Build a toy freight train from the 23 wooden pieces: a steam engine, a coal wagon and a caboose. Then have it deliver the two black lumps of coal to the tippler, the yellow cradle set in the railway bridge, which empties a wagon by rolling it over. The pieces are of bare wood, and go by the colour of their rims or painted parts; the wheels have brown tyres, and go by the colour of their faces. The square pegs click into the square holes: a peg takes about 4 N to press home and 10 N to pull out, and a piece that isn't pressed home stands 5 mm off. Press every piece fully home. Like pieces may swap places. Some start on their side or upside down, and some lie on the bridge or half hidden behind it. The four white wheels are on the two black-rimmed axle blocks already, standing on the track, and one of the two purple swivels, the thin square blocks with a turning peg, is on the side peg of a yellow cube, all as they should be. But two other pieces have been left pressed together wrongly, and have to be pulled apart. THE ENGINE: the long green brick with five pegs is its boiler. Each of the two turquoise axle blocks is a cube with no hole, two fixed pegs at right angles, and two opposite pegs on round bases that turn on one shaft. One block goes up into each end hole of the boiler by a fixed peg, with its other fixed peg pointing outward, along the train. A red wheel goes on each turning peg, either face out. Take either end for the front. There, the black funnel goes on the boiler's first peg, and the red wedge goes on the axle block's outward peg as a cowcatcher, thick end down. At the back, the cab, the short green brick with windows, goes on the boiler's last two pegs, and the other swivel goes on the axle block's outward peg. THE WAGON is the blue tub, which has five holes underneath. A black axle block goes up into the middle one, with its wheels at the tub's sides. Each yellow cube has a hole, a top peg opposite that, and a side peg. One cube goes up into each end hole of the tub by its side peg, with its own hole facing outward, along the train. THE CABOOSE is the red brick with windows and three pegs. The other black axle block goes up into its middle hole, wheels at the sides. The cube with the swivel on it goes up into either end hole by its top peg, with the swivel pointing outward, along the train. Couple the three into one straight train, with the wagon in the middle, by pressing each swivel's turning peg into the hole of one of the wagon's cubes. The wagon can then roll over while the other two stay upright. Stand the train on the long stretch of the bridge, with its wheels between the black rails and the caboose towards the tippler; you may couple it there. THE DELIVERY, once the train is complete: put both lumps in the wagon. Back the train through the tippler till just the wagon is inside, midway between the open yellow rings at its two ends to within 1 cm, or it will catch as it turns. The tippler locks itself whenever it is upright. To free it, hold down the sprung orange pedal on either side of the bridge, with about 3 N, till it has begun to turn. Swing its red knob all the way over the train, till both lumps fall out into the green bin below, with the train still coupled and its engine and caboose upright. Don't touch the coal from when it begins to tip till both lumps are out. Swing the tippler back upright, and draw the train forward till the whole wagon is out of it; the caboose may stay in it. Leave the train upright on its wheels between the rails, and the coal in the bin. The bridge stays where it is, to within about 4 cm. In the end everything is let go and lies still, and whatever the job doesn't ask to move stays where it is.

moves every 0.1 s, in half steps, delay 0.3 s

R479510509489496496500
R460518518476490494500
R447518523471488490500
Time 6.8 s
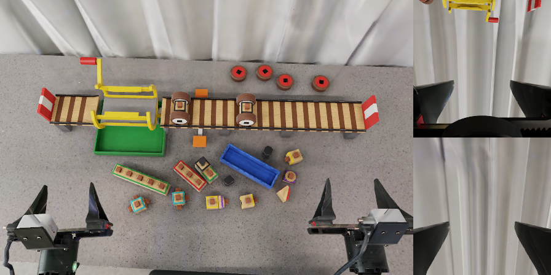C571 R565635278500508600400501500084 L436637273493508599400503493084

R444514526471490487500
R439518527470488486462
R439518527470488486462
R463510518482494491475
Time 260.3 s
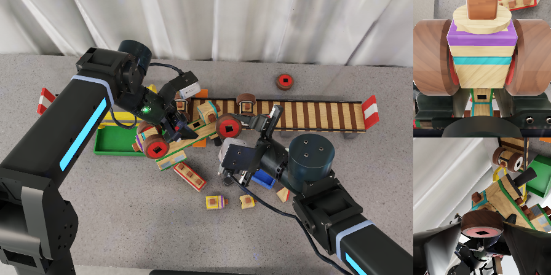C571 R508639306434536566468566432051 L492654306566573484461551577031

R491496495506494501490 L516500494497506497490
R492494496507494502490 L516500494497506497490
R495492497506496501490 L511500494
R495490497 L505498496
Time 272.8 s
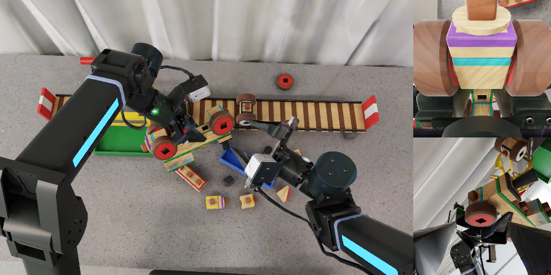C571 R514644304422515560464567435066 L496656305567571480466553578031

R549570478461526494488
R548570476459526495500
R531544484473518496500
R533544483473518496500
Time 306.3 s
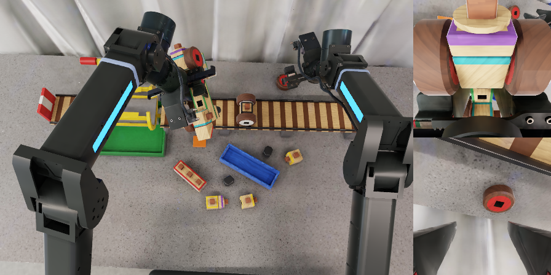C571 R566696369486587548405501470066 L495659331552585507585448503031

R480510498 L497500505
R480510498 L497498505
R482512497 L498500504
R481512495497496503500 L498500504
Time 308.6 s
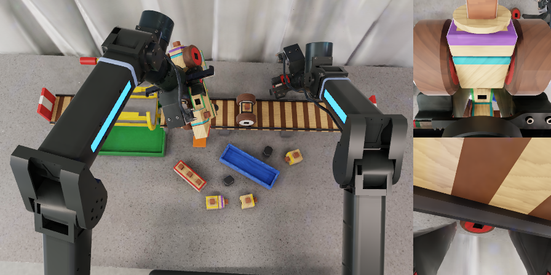C571 R558706367483587546406500466066 L494659332551586509586449500031

R499514508
R499512508
R501510504
R501506502
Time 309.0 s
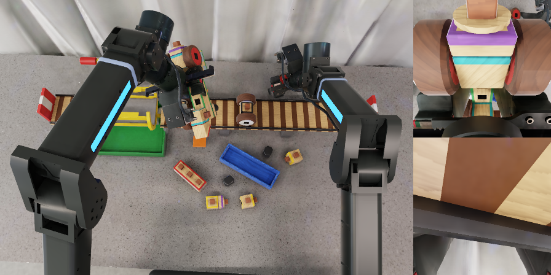C571 R558708369483587547406500466066 L494659332551586509586449500031

hold
R503500500500502500460
R503500500500502500460
R503500500500502500460
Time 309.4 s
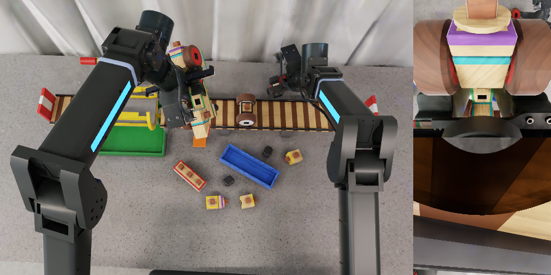C571 R558709370483587547406500465066 L494659332551586509586449500031

R503500500500502500460
R503500500500500500460
R501500502500500500460
hold
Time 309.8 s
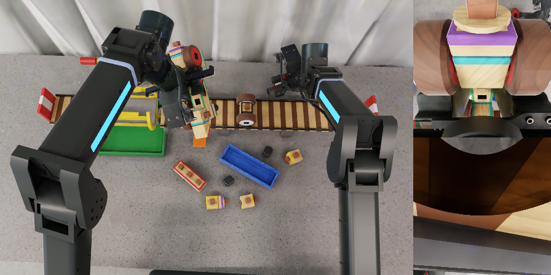C571 R558709370483587547406500466052 L494659332551586509586449500031

hold
hold
hold
R499478498
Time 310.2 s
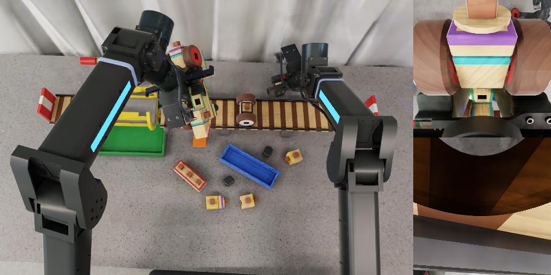C571 R558709370483587547406500466052 L494659332551586509586449500031

R497456497
R486434486502494506490
R472420482506488511490
R475444489508490509490
R468454483507486512490
R458454468508482516490
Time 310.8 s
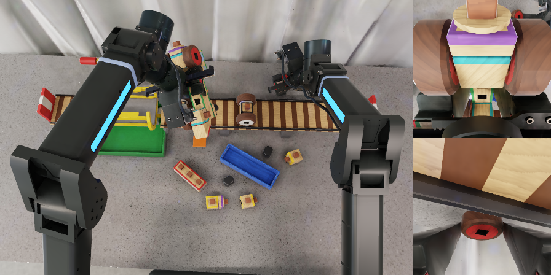C571 R557703368481587546406498465052 L494659332551586509586449500031

R449442464511480519490
R445434468514478520490
R443436466512478521490
R443440459511476522490
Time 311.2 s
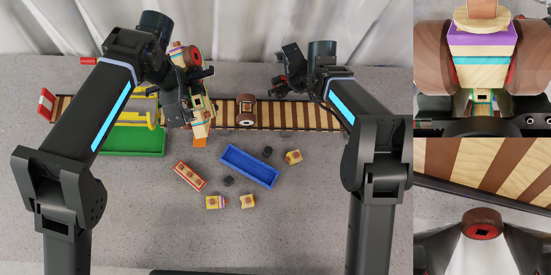C571 R552696362471584545409491459052 L494659332551586509586449500031

R461456475510484515490
R461454475511484517490
R455450467511482517490
R444438458512476521490
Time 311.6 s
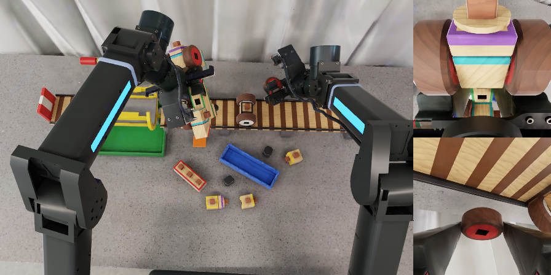C571 R543687354456578545416482448052 L494659332551586509586449500031

R457450473511482517490
R459452472511482517490
R457450463510482518490
R446440457512478521490
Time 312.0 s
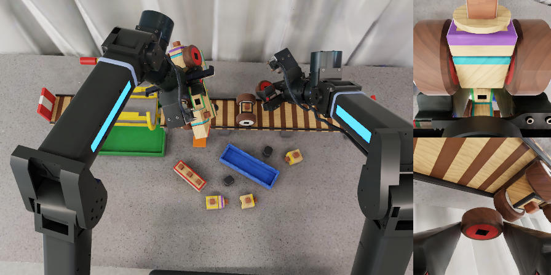C571 R536680348444571543424476440052 L494659332551586509586449500031

R459452472511482517490
R460454471510482515490
R458450462510482518490
R448438453512478521490
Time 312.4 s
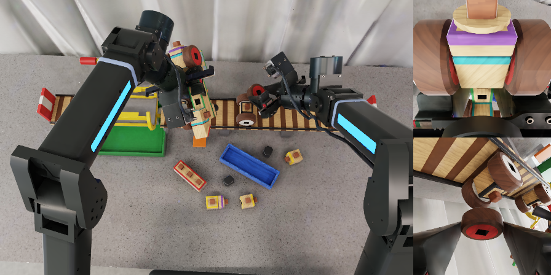C571 R528673341433563540432471432052 L494659332551586509586449500031

R460450468511484517490
R462452469508484516490
R458448462508482519490
R449440451511478522490 L500502500
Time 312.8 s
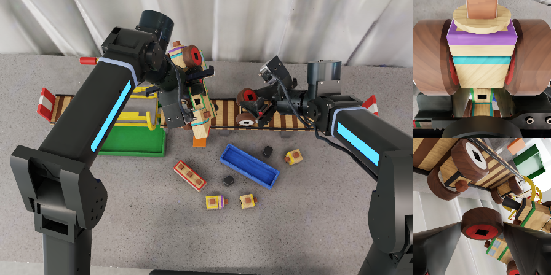C571 R522666334424554535442468425052 L494659332551586509586449500031

R462454467508484516490
R467460473507486515490
R469464472506488513490
R466460468507486515490
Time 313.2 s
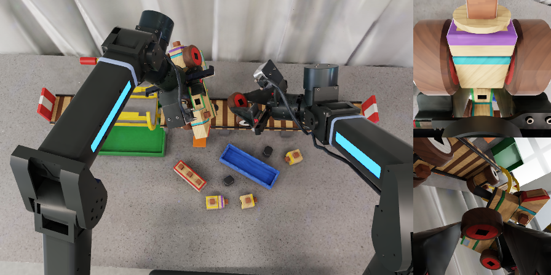C571 R515659328416545529453465419052 L494659332551586509586449500031

R470462473509488514490
R480470483506492511490
R481478487505492506490
R481482487505494506490
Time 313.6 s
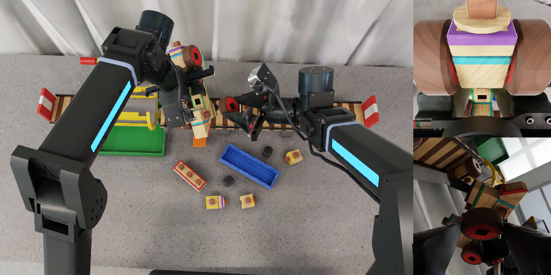C571 R509655323411538524461464415052 L494659332551586509586449499031

R479484487505494506490
R480482488505494506490
R481482490504494505490
R483484488504494505490
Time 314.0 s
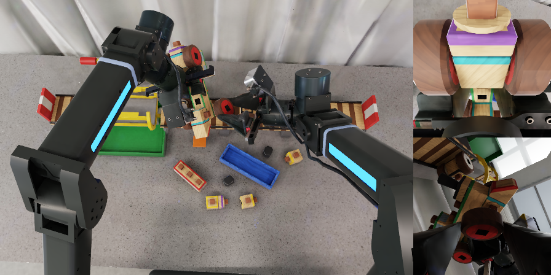C571 R507654321409536523464464414052 L494659332551586509586449499031

R485484489504496505490
R490484491504496505490
R493484495504496505490
R496486495
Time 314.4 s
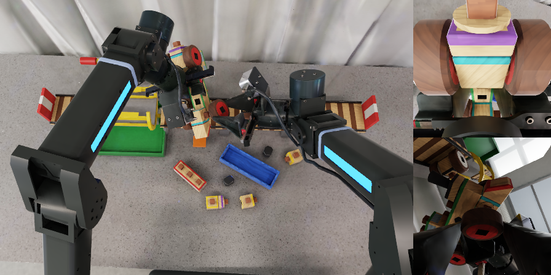C571 R504653320408534521467464413052 L494659332551586509586449499031

R496486495
R497488497
R497488497
R497490497
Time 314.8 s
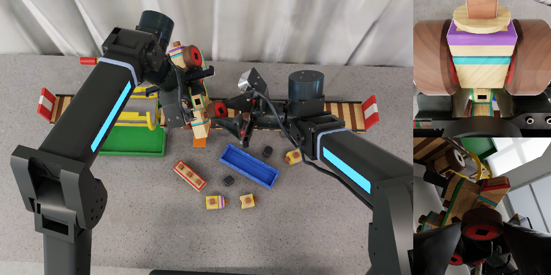C571 R503653319408533520468464412052 L494659332551586509586449499031

R499492498
hold
hold
hold
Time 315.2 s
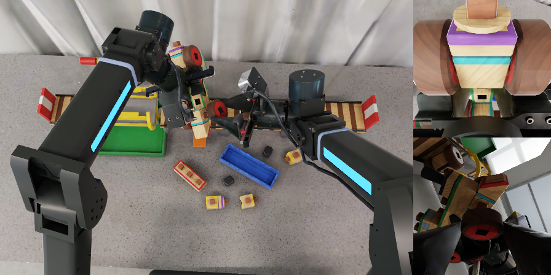C571 R503651319407532520469465412052 L494659332551586509586449499031

hold
R494502502513492500490
R491504505526484500490 L502500499
R485510504523486499490
R486514502512492498490
R486512502
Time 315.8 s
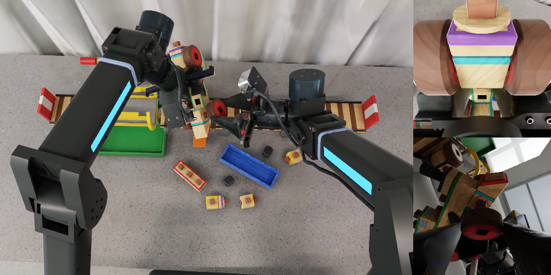C571 R502650319407530519472468410052 L494659332551586509586449500031

R488510502
R493512504
R494514502
R501520504 L500496500
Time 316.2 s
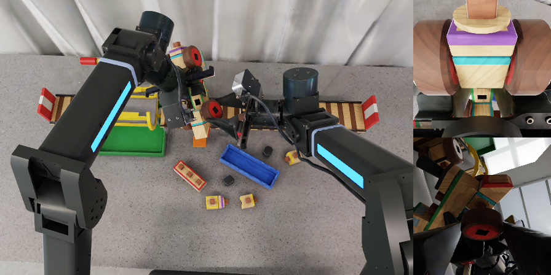C571 R500652319406529516476475406052 L494659332551586509586449500031

R505522503497504497490 L498496501503498500490
R508526504496504498490 L498494501
R511526504496506498490 L500492503
R508520504497504497490 L501490504
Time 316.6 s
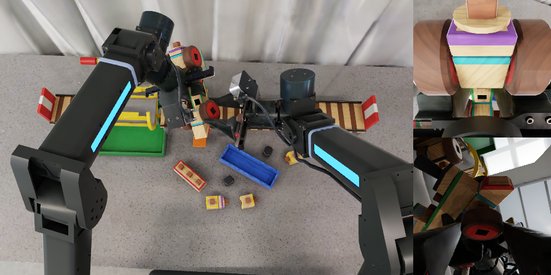C571 R499653319406529516477476406052 L494659332550586509586450500031

R505514503 L500490503
R508514504496504495490 L500488503
R505514503496504495490 L500488503
R504516505 L500488503
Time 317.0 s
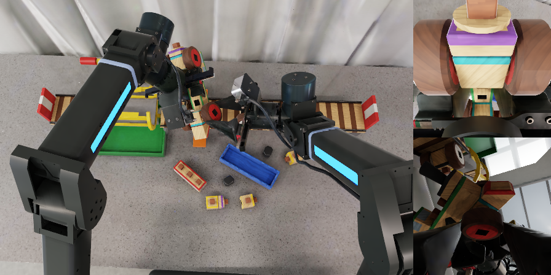C571 R500655319406529516476476406052 L494660332550586509587450500031

R503516503498504507490 L500490503
R500516503498504517490 L501492502
R498512501499504530490 L503496500
R498508504497506537490 L503498500
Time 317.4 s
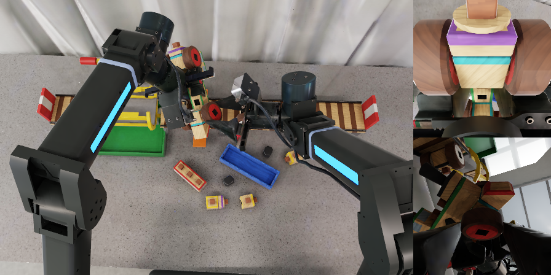C571 R500654319405528517476476406052 L494659332550586510587450499031

R500506503496504524490 L503498500
R503504503495504509490 L503498500
R501506502494502502490 L504498499
R501510502 L504502499
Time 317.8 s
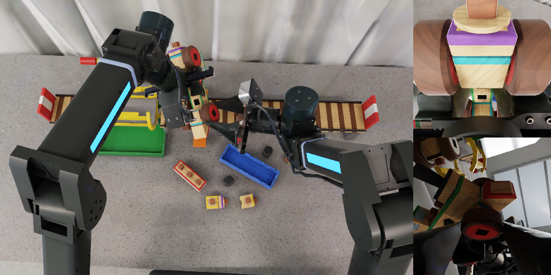C571 R499655319402510518480474405052 L493659332549586510587450500031

R501512502 L504504499
R503512500 L503504497
R500510500 L503502497
R501508502 L503500497
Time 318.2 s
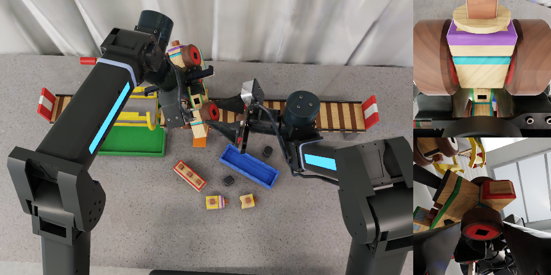C571 R499654319402507518480473406052 L494658332550586511587450499031

R501506502 L503500500
R501506502
R501506502
R500504500
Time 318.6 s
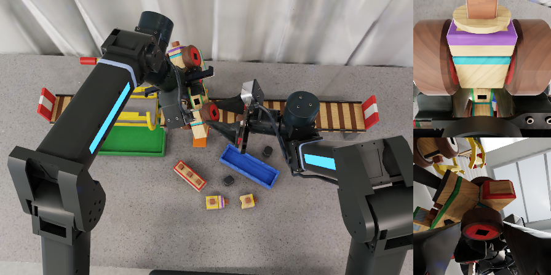C571 R499655319402508518480472406052 L494659332550586511587450500031

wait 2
R496502498499502506490 L506496498500502497490
R492500496499500511490 L512494495499502496490
R485502494505500512490 L523488494498504491490
R481506490508498509490 L535480489497506484490
R480506488502492506490 L544474484497508481490
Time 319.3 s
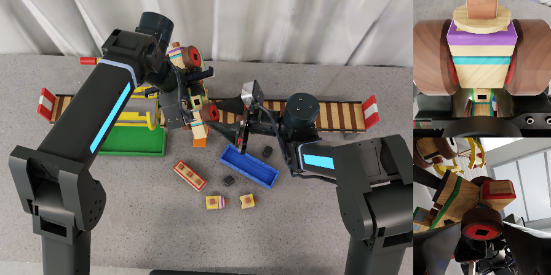C571 R499655319402506518481472406052 L494659332550586510587450500031

R480504485497488503490 L551470483496508477490
R480504485494486502490 L557466481497508474490
R480504485496486501490 L560464479495508473490
R479506484492490496490 L565462478494510471490
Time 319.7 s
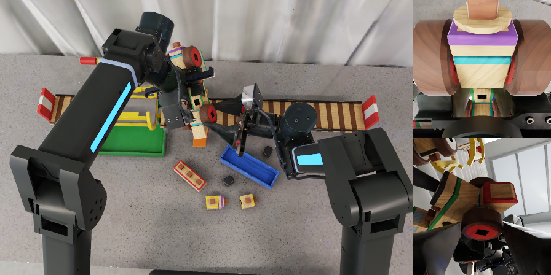C571 R498656319402500518482473405052 L494660332550586510587450499031

R478508479485494492490 L569460474493510470490
R476510478484496490490 L575456471494512468490
R474514478484496490490 L579454470495512465490
R475514476491498492490 L578456472495514465490
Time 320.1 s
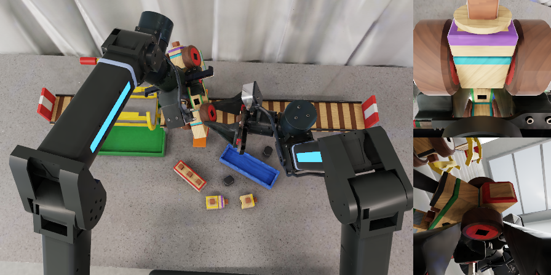C571 R498656320401500517484471406052 L493659332550586510587450500031

R475514476498502494490 L578456472495514465490
R475514476500494500490 L578454472495514465490
R476512481501486504490 L576454473495512465490
R476512481500486503490 L576454473495512465490
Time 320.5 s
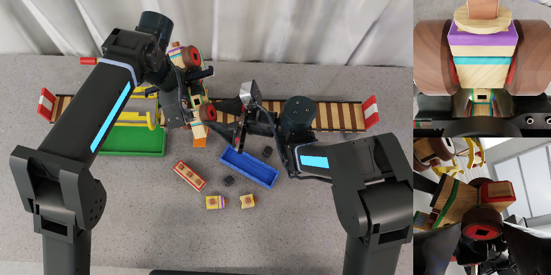C571 R498656319402505520480467408052 L494659332550586510587450500031

R478510479496490501490 L578454472495512465490
R478510479494490499490 L578454472495512465490
R476510478496490498490 L579454473495512465490
R476510478496490498490 L579454473495512465490
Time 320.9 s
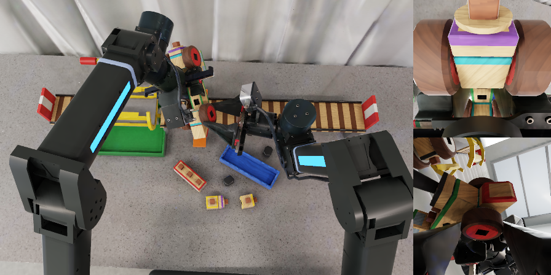C571 R498656319402503519481470407052 L493659332550586510587450499031

R476512478494490499490 L578454472495512465490
R476512478494490499490 L578454472495512465490
R476510478496490498490 L578454472495512465490
R476510478496490498490 L578454472495512465490
R476512478494490499490 L578454472495512465490
